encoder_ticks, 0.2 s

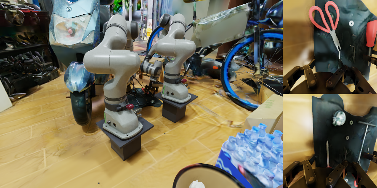R joints -56 55 28 -145 35 195 123, 320 -351 16, 8 25 -97, 27 93 26, 88. L joints -44 56 -3 -110 -56 166 30, 386 -162 15, -10 -25 -96, -37 -89 26, 88. Camera -575 591 727, 65 -60 -47, -68 -73 0
1409,2671,2361,393,2450,4263,3446,88,1543,2687,2019,794,1416,3938,2391,88

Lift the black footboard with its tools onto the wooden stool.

1408,2637,2385,369,2465,4237,3459,88,1532,2654,2018,780,1417,3918,2373,88
